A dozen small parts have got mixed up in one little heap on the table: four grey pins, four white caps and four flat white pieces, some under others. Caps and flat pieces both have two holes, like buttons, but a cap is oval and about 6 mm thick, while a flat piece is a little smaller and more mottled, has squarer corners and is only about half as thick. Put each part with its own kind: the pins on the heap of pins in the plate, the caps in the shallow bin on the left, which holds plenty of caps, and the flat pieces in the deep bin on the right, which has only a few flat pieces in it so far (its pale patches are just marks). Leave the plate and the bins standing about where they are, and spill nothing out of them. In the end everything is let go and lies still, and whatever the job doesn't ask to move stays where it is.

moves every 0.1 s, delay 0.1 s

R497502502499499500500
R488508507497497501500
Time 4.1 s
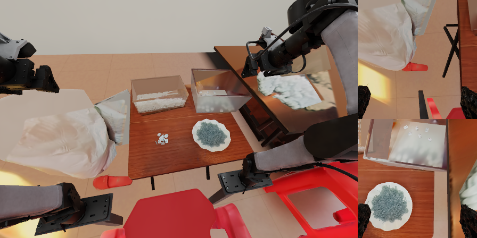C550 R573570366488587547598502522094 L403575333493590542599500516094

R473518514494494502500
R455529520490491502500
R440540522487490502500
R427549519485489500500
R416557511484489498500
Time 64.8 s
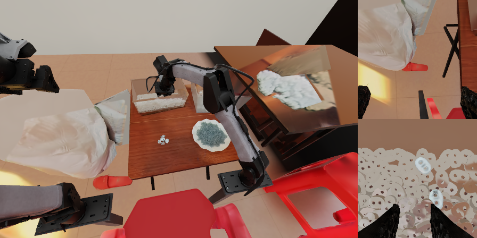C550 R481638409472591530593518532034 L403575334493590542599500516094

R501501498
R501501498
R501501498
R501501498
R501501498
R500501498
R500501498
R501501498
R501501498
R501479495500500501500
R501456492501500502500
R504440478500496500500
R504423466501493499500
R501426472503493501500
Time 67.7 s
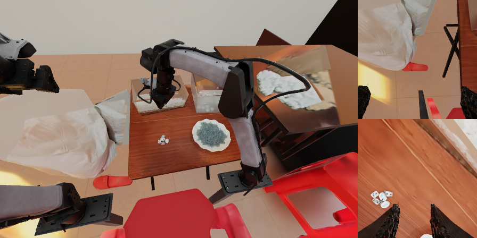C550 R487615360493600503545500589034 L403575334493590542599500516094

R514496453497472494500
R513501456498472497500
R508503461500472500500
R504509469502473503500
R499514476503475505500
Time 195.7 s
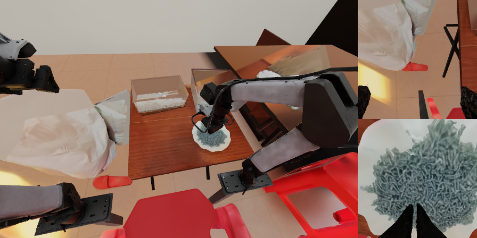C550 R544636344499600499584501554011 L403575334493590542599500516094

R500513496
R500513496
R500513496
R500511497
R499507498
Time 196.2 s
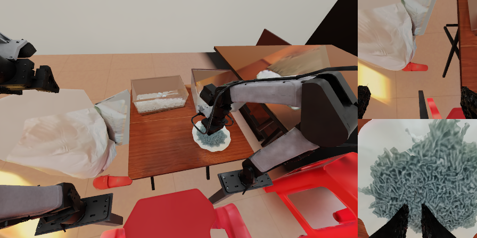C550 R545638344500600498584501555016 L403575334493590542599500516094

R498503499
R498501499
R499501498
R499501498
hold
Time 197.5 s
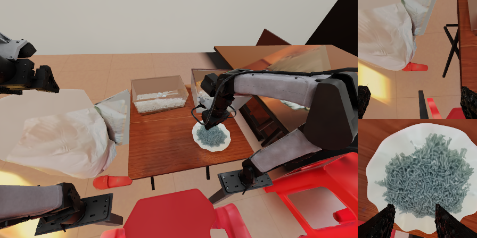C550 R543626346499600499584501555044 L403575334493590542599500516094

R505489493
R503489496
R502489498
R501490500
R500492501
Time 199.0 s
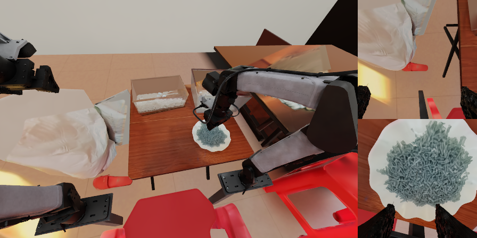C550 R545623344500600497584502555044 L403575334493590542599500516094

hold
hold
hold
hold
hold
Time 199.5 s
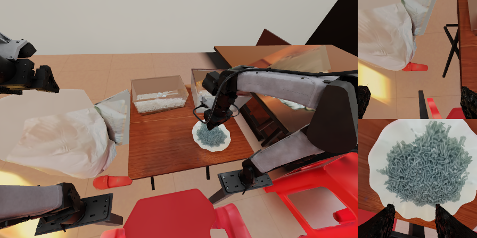C550 R545623344500600497584502555044 L403575334493590542599500516094

done
